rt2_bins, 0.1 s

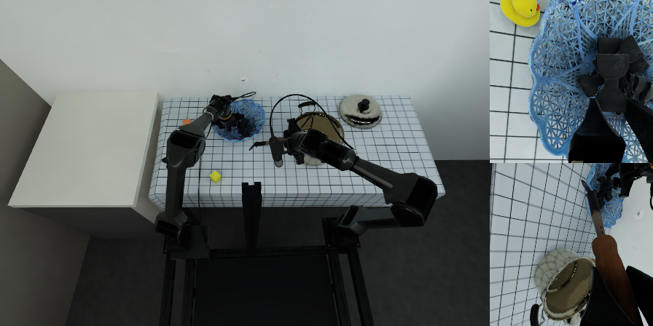R 257 -98 276, 57 16 -81, 78 21 59, 30. L 483 109 64, 30 -12 -95, 9 -98 15, 33. Camera -197 43 1008, 46 1 -89, -3 -100 -2

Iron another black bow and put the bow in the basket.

0 128 128 128 128 128 128 255 128 128 128 128 127 128 124
